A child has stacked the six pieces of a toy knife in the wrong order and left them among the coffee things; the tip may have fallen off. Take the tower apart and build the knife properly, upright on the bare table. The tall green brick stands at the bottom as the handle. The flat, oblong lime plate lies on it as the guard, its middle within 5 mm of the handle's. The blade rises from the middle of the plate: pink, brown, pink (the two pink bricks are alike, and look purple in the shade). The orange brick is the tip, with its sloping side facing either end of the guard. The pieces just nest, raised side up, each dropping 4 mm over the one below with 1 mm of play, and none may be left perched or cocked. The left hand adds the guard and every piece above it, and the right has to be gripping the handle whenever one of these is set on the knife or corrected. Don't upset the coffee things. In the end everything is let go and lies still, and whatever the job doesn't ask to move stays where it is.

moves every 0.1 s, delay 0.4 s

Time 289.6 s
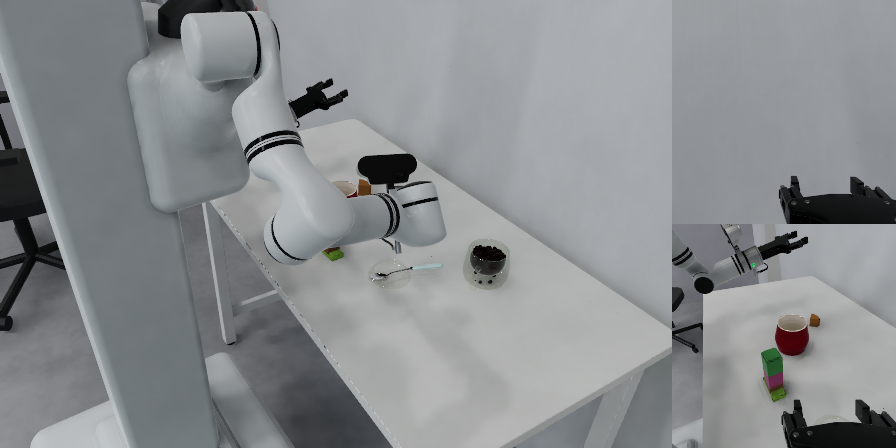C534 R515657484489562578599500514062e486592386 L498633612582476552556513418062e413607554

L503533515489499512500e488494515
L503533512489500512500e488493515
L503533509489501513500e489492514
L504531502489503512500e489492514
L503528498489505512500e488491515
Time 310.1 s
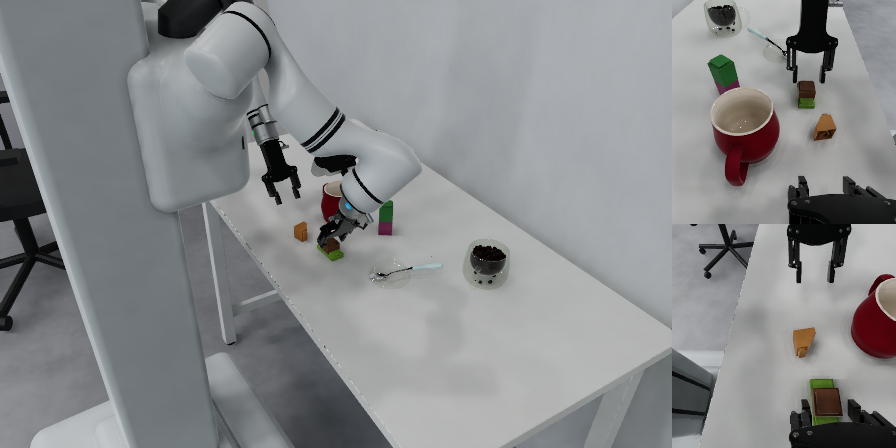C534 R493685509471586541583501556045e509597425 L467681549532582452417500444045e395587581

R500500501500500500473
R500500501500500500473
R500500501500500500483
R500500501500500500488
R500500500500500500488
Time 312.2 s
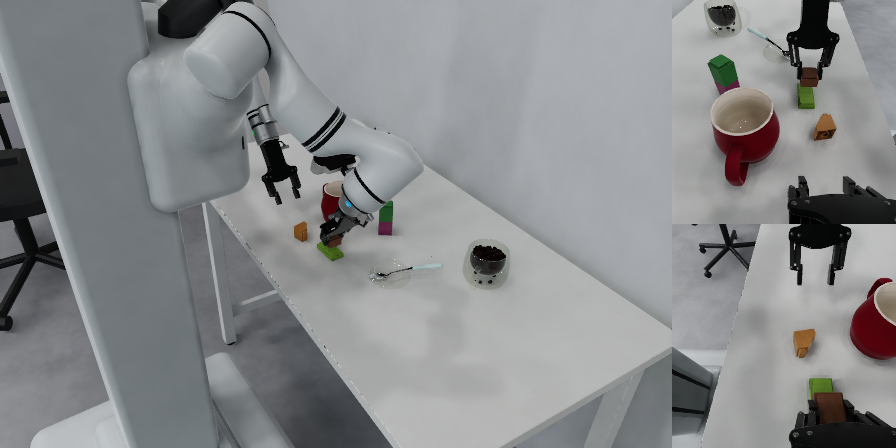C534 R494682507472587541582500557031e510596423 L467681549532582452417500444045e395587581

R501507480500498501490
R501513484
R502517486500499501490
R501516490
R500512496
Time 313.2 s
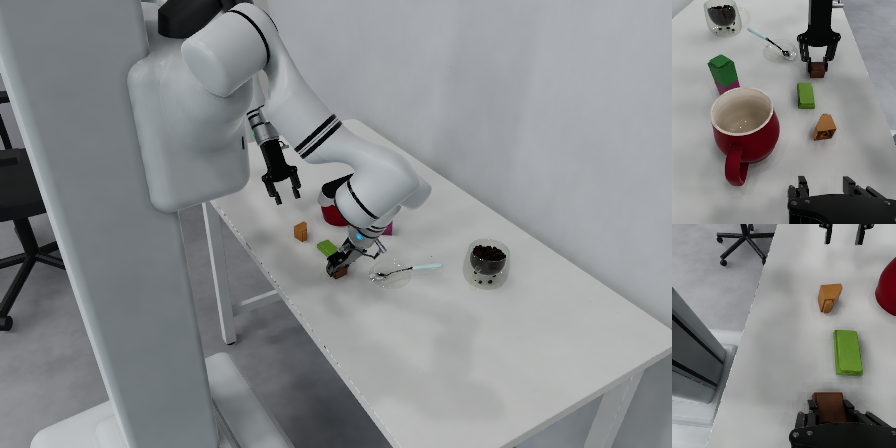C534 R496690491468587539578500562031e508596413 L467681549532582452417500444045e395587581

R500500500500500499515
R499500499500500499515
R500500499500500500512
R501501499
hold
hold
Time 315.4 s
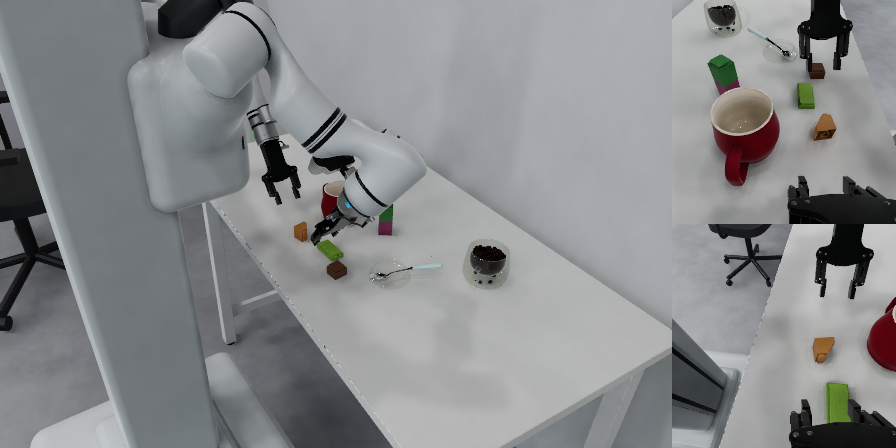C534 R488678506463582543576501565045e510596420 L467681549532582452417500444045e395587581

R492504522502499502500
R497503511
R498500506
R499499502
hold
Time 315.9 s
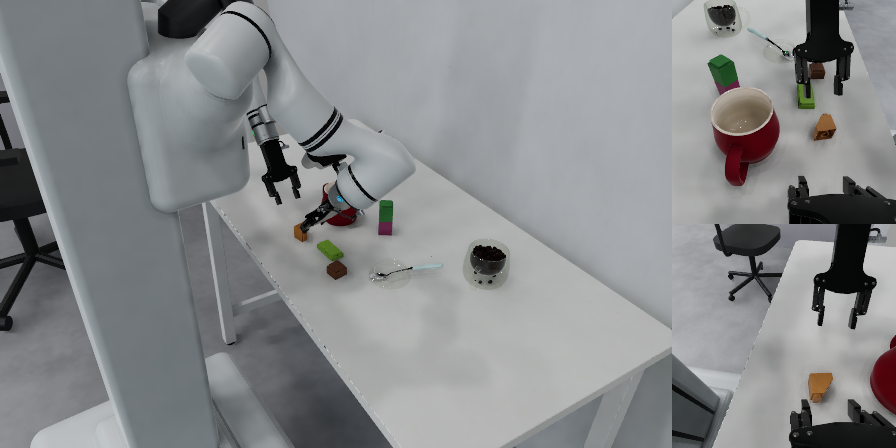C534 R482679518458578547574500567045e508599429 L467681549532582452417500444045e395587581

hold
R492506506501499500500
R485514511501497501500
R485516511
R489512511
R492511509
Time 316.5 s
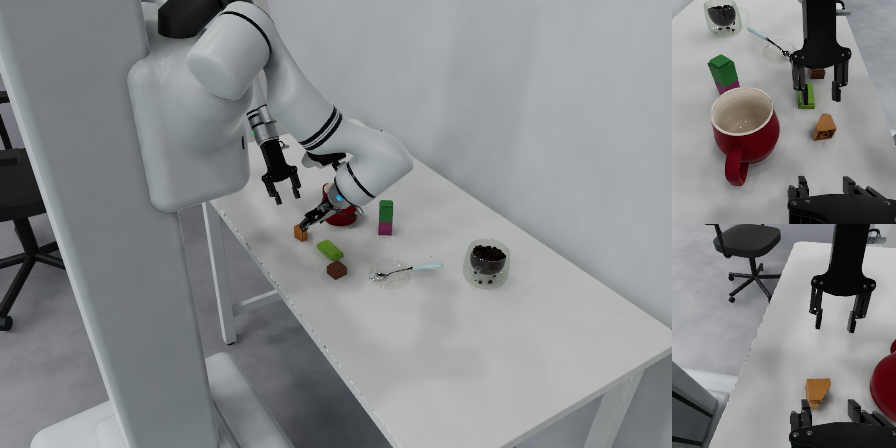C534 R482680521457577547574500567045e508600433 L467681549532582452417500444045e395587581

R493511508
R495509506
R498507505500500499500e501498508
R499504503e503497505
R502501502
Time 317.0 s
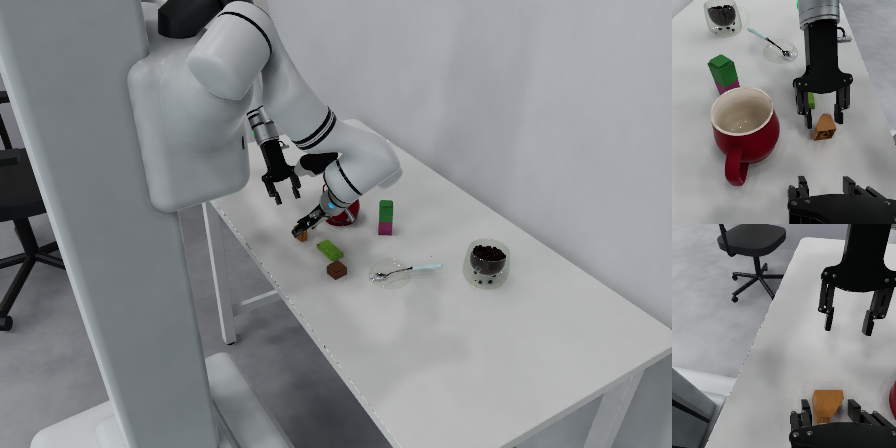C534 R476687525455577546572500569045e503602440 L467681549532582452417500444045e395587581

R503501500500500500473
R502501500500500500473
R500500500500500500483
R499499500500500500488
R500500500500500500488
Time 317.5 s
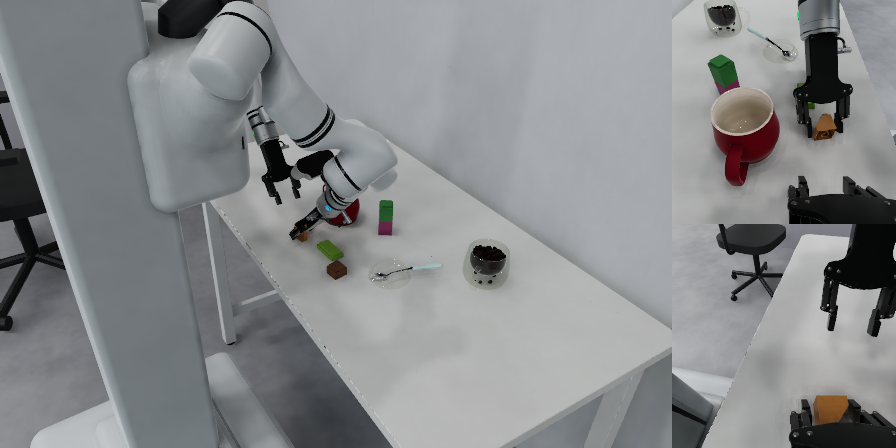C534 R475690527456577546572500570040e503602442 L467681549532582452417500444045e395587581

R502501500500500500488
hold
hold
hold
hold
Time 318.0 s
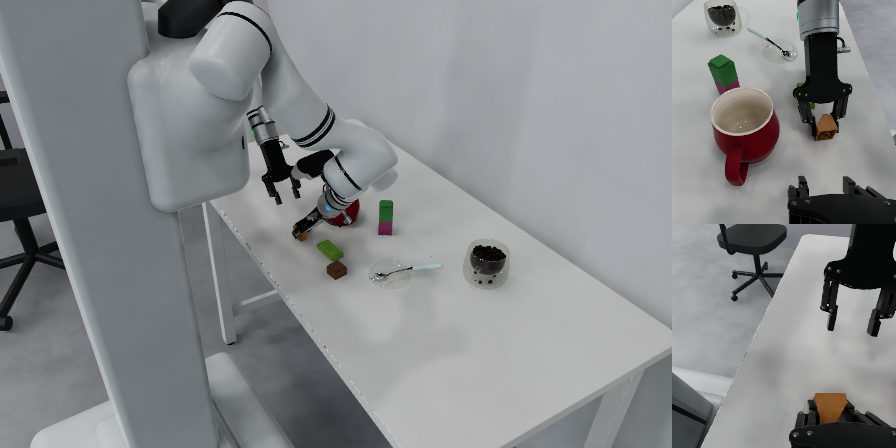C534 R475690527455577546572500570031e503602442 L467681549532582452417500444045e395587581

R503493499498504501490
R508487497497507502490
R514487496495515506490
R516491495491523511490
R517494496489530516490
R519496496487536519490
R519498495486539522490
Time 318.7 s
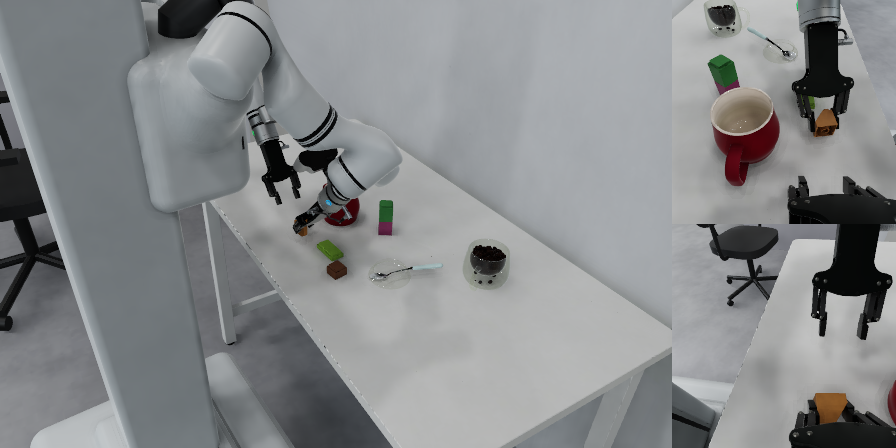C534 R476686527456577547577505563031e505601440 L467681549532582452417500444045e395587581

R519499495487539522490
R518501495487540524490
R517501496488540524490
R516501496489540525490
R516501496490539525490
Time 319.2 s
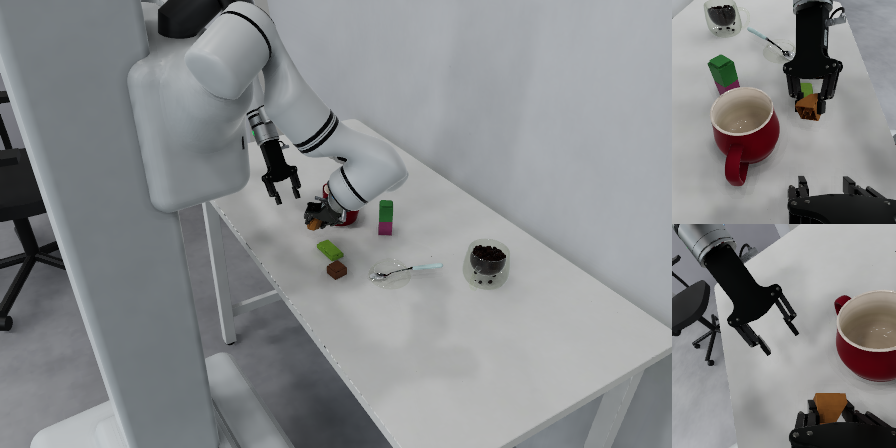C534 R484682526462574555590544503031e505602432 L467681549532582452417500444045e395587581

R516502495491538526490
R516502496492538526490
R515502496492539528490e490504486
R513501497493538528490e489504488
R515501496494537528490
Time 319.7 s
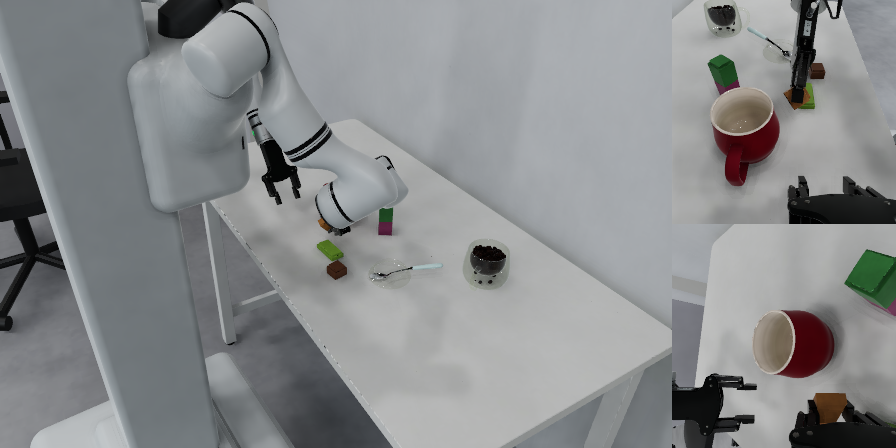C534 R492682525471571564537570439031e500604423 L467681549532582452417500444045e395587581

R516502496495537528490
R515502497497537529490
R515503497498537529490
R515505497498535529490
R514507497499533528490
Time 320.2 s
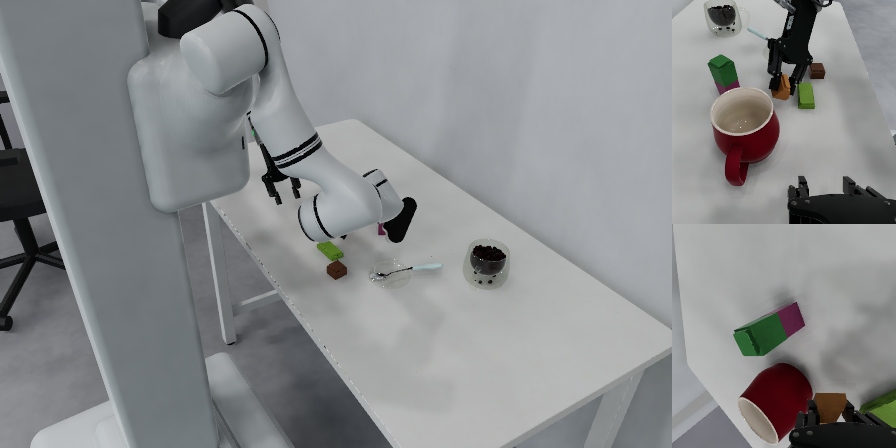C534 R500682523483568571452558434031e494607418 L467681549532582452417500444045e395587581

R512512497500529524490
R509516496500525521490
R506515497500514512490e499501502
R503514497500504503490e506499501
R505508497
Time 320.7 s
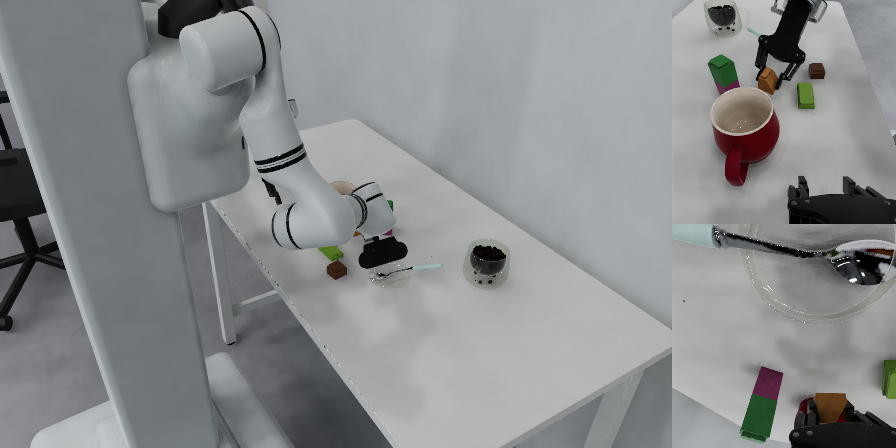C534 R507683522494565576404519477031e486610416 L467681549532582452417500444045e395587581

R504503498
hold
hold
hold
hold
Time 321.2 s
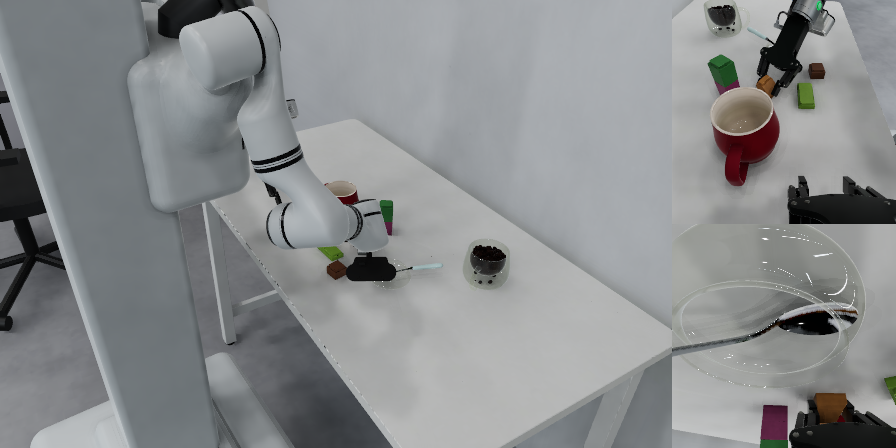C534 R510690521499565576400501499031e484611418 L467681549532582452417500444045e395587581

R501500500500501500515
R501500500500501500515
R500500500500500500512
hold
hold
hold
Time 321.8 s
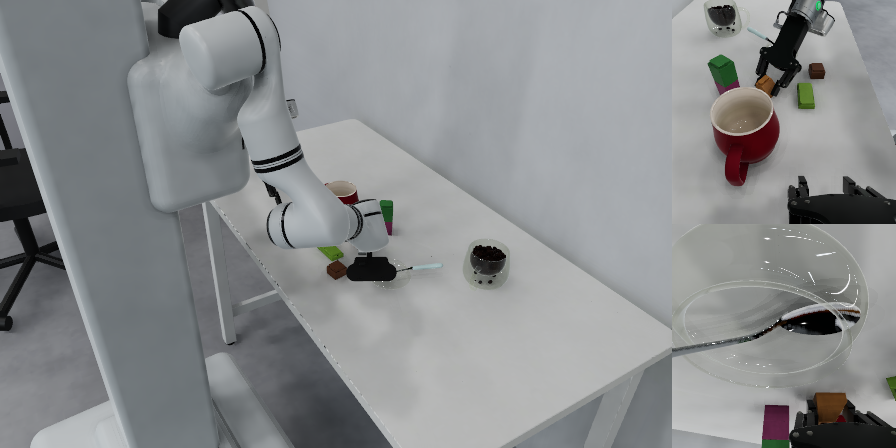C534 R510690521500564576400501499038e484611418 L467681549532582452417500444045e395587581

hold
R501492496
R503484493
R504481493499496494500
R503482494499492490500
R504484496500486482505
R506488497500481476505
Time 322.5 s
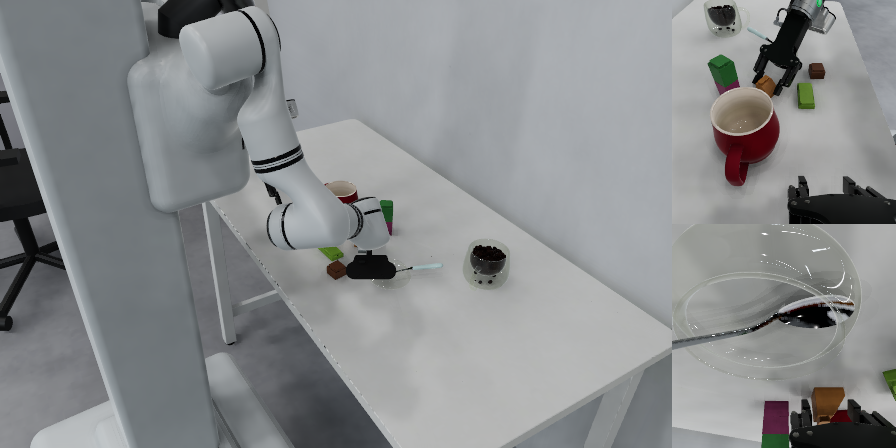C534 R510687521500564577400500499045e484611417 L467681549532582452417500444045e395587581

R507491499501478471500
R509492501502476468500
R508494502501475468500
R509495503501476468500
R509495504501476468500
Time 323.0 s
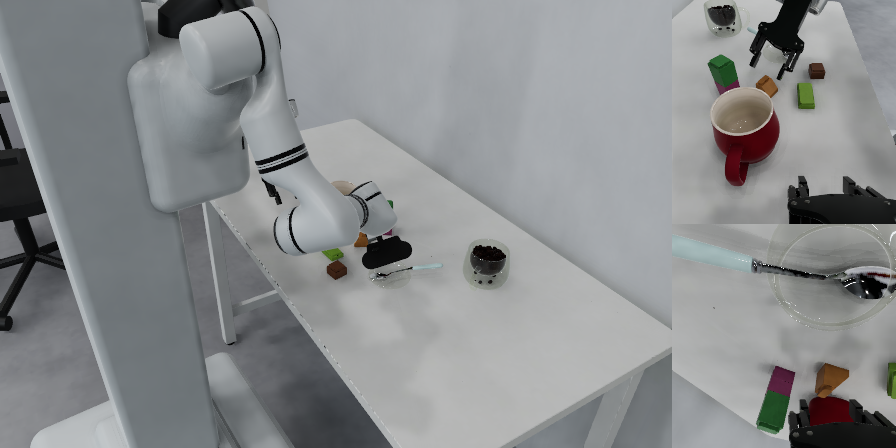C534 R511680519500564577408529476049e488608411 L467681549532582452417500444045e395587581

R508495503501476469500
R508495503501476468500
R507497503501476468500
R506497503501477468500
R507497504501477468500
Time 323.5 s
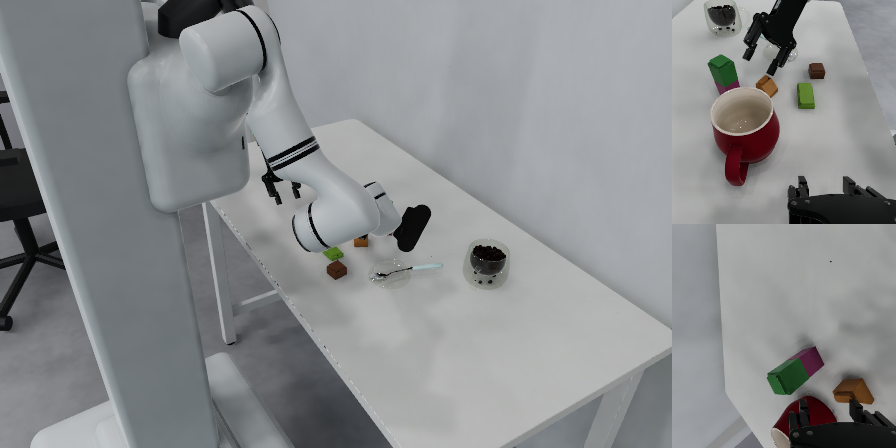C534 R514678520502562578453570446049e494605409 L467681549532582452417500444045e395587581

R505497504501477468500
R505498503501477469500
R505498503500477469500
R505499502500478469500
R506497503500477467500
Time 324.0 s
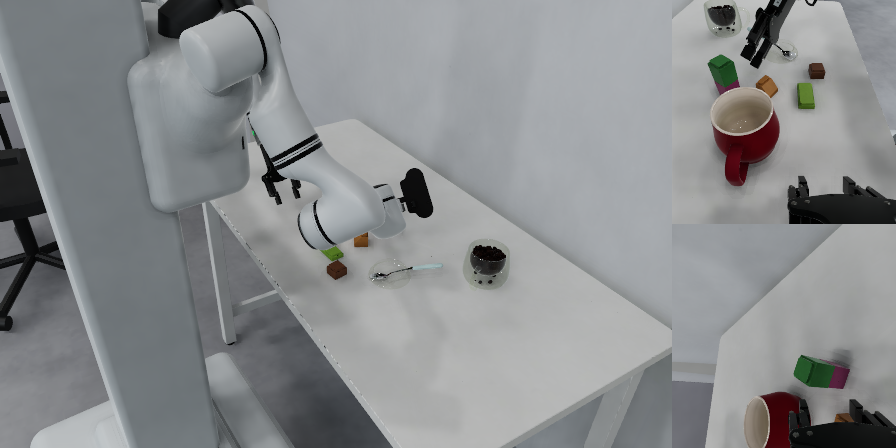C534 R518676521503559580536574444049e495604410 L467681549532582452417500444045e395587581

R506497503500478468500
R508497502500478468500
R509496503500479469500
R505497503500489483500
R500498502501497496500
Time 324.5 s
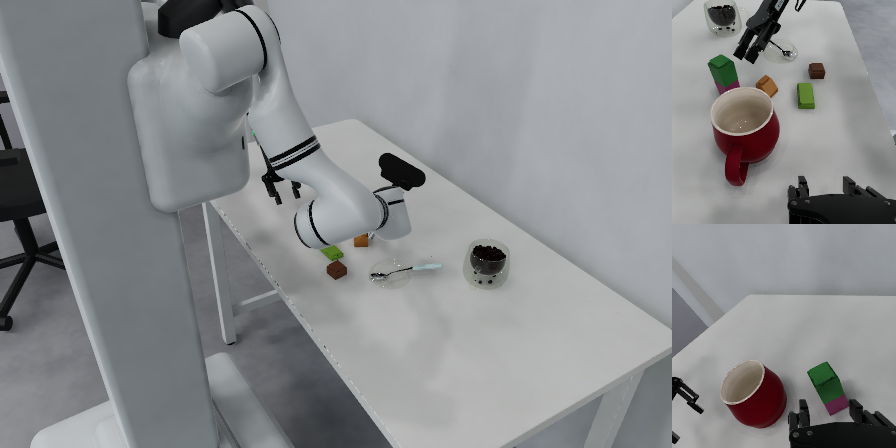C534 R522675522504557582591533473049e494605412 L467681549532582452417500444045e395587581

hold
hold
hold
hold
R499505511
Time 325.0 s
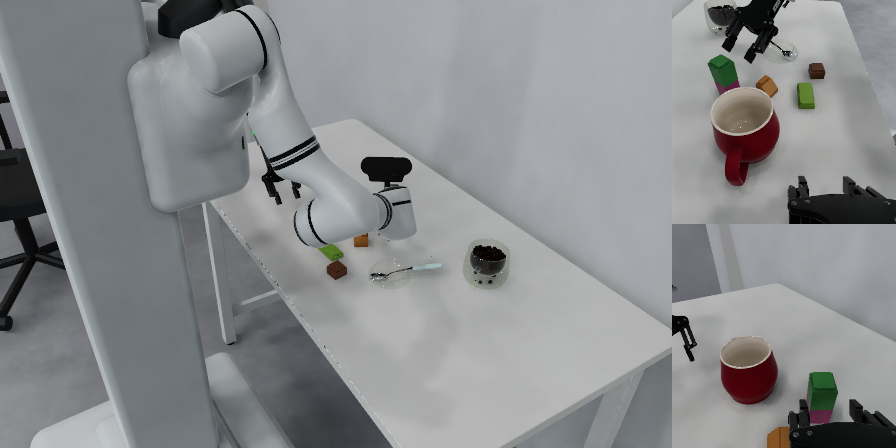C534 R524674523504556583600499495049e494606414 L467681549532582452417500444045e395587581

R498510520500501501500
R498509525
R500509523
R502507515
R502504510
R501502505
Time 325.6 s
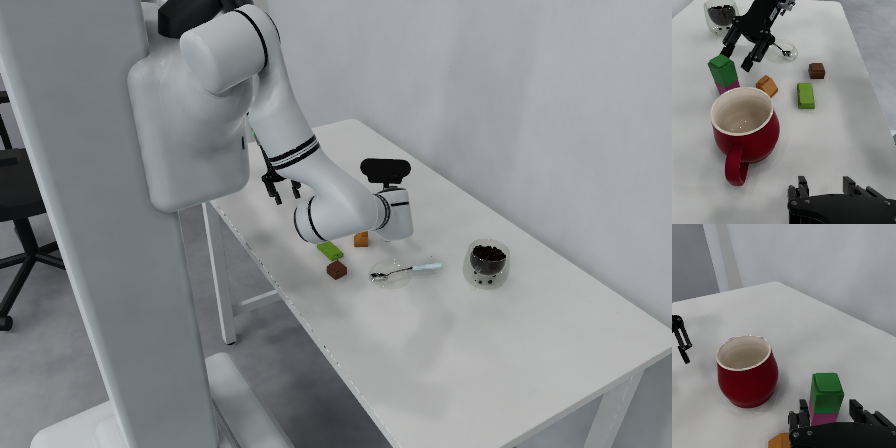C534 R524677527505556583600501494049e494607418 L467681549532582452417500444045e395587581

R499499504
R499499502500499499470
R500499501500500499470
R501499501500500499480
R501499500500500500488
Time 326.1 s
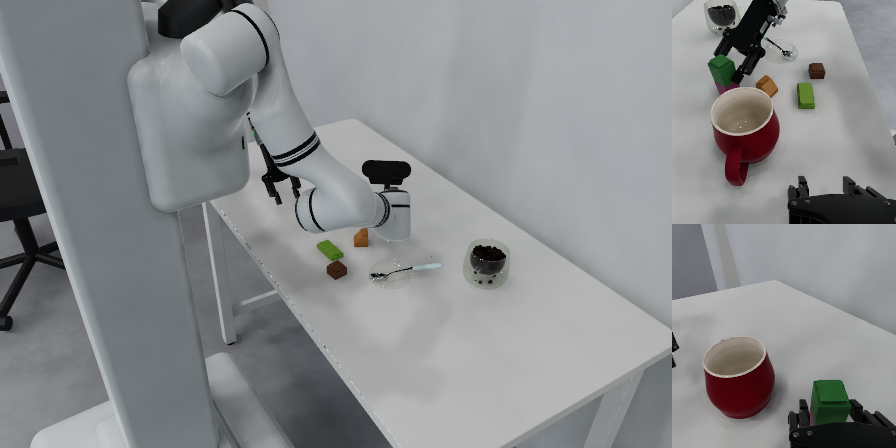C534 R525680531505556583600501494049e494609425 L467681549532582452417500444045e395587581

R501500500500500500488
R501500500500500500488
hold
hold
hold
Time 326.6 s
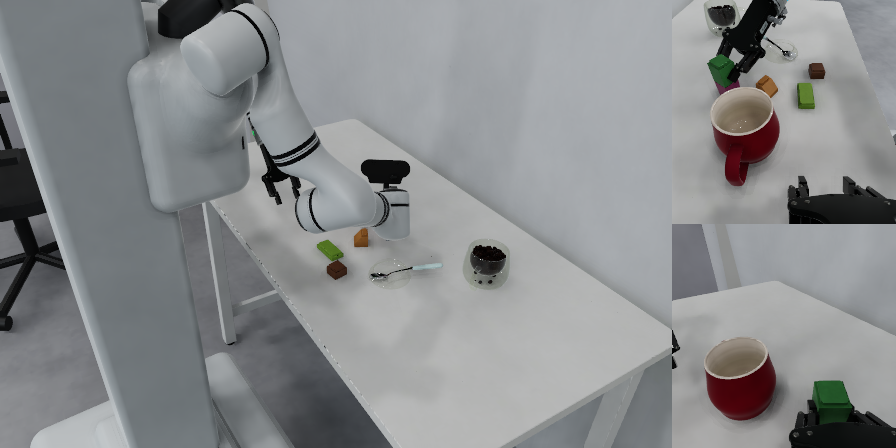C534 R525680532505556583600500494031e494609425 L467681549532582452417500444045e395587581

hold
R501496499
R502493498499500499490
R504489497
R505487496
R506491489500502499490
R506496482500503499490
R506501478499505500490
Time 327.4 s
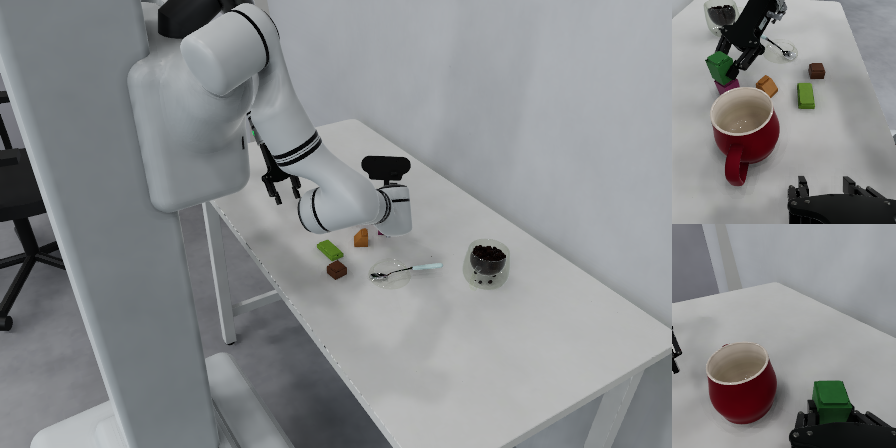C534 R525678532504556583600501494031e495608423 L467681549532582452417500444045e395587581

R506502479500505500490
R507508478500506499490
R507513476500508500490
R504515480500508500490
R503515485501508501490
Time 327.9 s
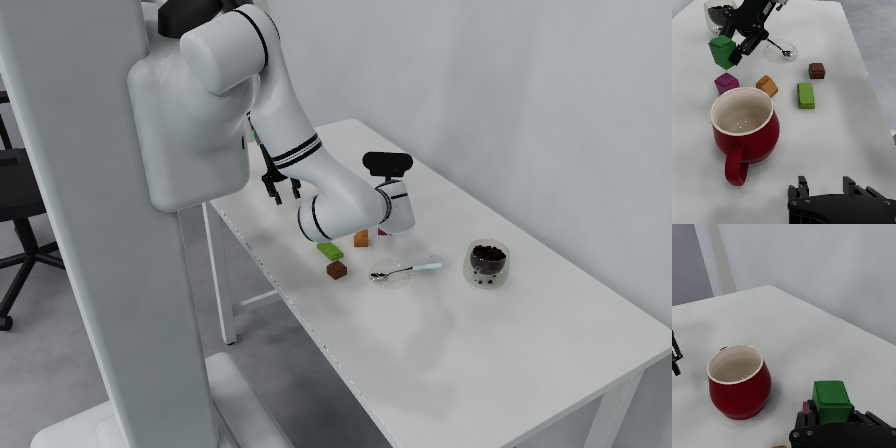C534 R527674526508556583600500490031e494607416 L467681549532582452417500444045e395587581

R502517489501507501490
R501519491500506502490
R499519493500504502490e489505508
R500519493500504501490
R501516494500503501490
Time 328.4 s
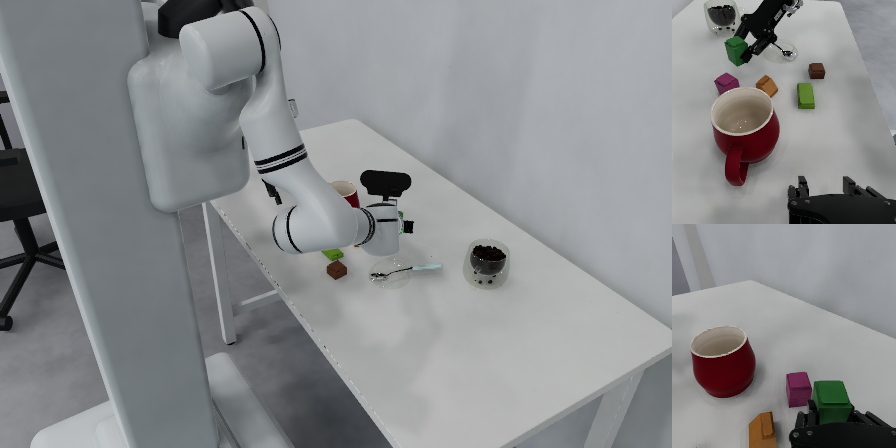C534 R529679518518555581598498480031e486609412 L467681549532582452417500444045e395587581

R500514496
R500507499
R498501502
hold
hold
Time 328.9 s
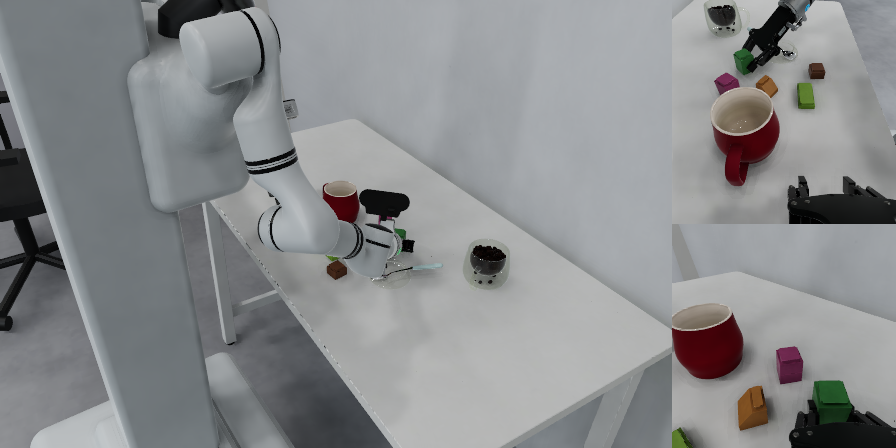C534 R531689513523556580596498473031e480612416 L467681549532582452417500444045e395587581

hold
L500500488
L501500476
L504501461
L509501453
L512499457
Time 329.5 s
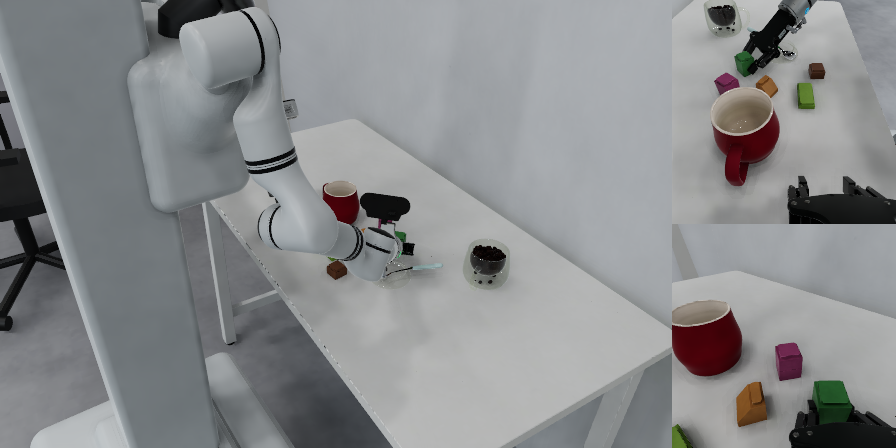C534 R531690513523556580596499473031e480612418 L467681549532582452417500444045e395587581

L515498469
L518498475
L520498472
L531498471
L540499469499502499500
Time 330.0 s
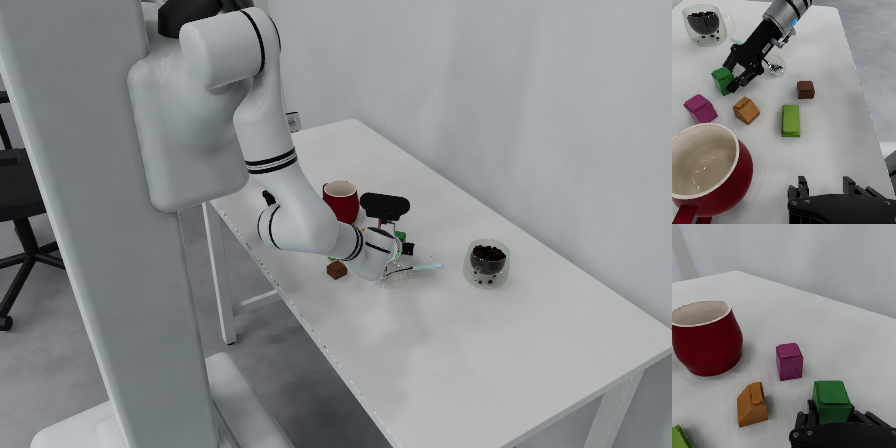C534 R531690513523556580596499473031e480612418 L470681530532582452417499444045e398589579

L537499480
L527499489500501500500
L513500496
L505499497
hold
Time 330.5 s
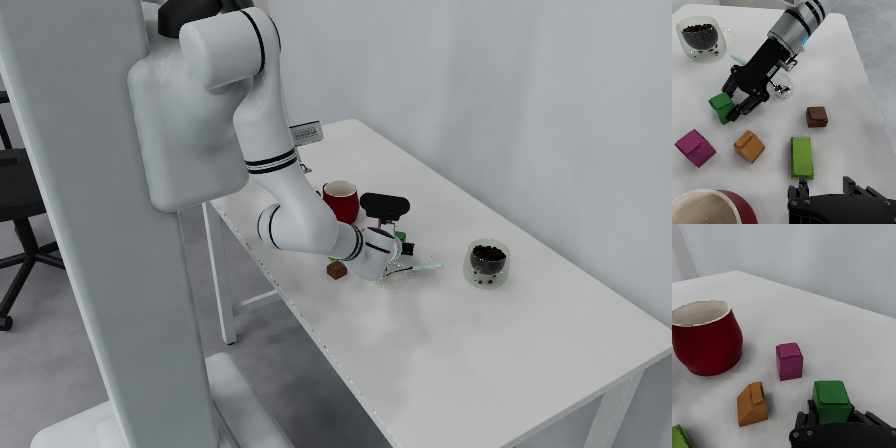C534 R531690513523556580596499473031e480612418 L482681518532582452417500444045e410592576

hold
hold
hold
L504506493
L507511487
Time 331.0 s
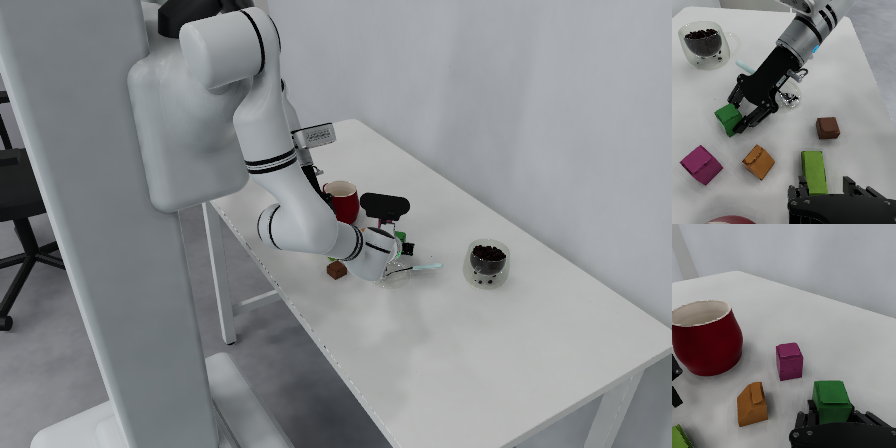C534 R531690513523556580596499473031e480612418 L489681516532582452417500445045e416593574

L508512486
L506512490
L505511493
L505510493
L504509495
L504507497
L503503499
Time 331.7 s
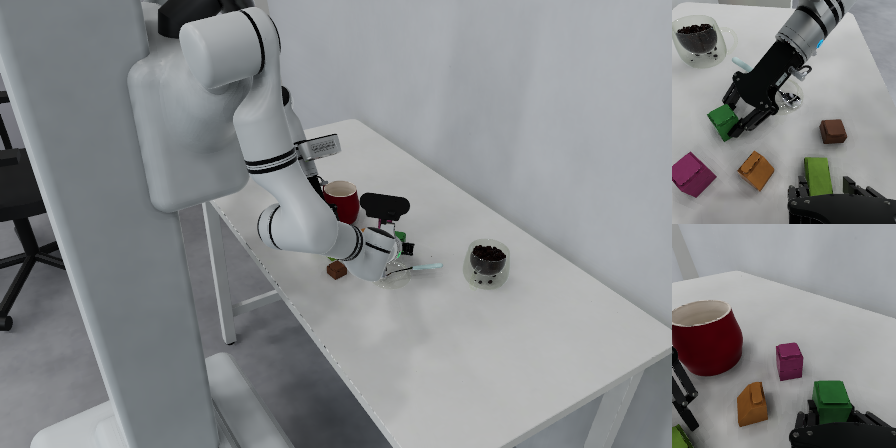C534 R531690513523556580596499473031e480612418 L492687512531582452417500445045e420596569

L502500499
L501499500500499499473
L501500500500499499473
L499501501501500500483
L499502502501500500489
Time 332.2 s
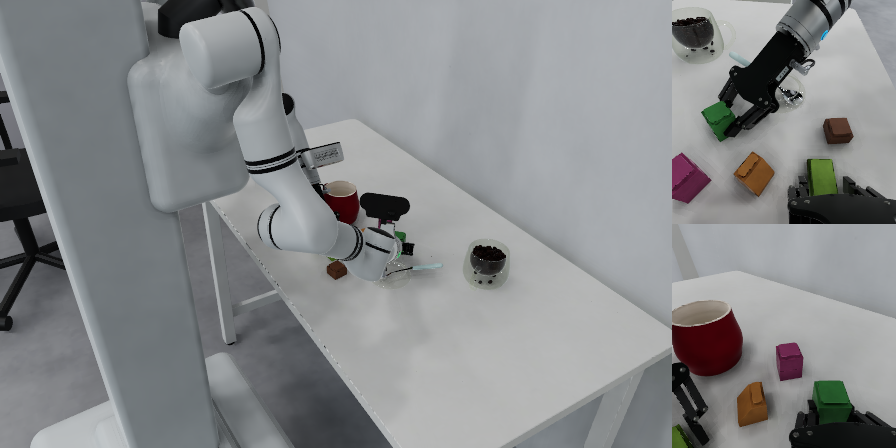C534 R531690513523556580596499473031e480612418 L493690511531582452417499445045e422598566

L499501501501501500489
L499501501500500500489
L499502501
L499501501
L499501501
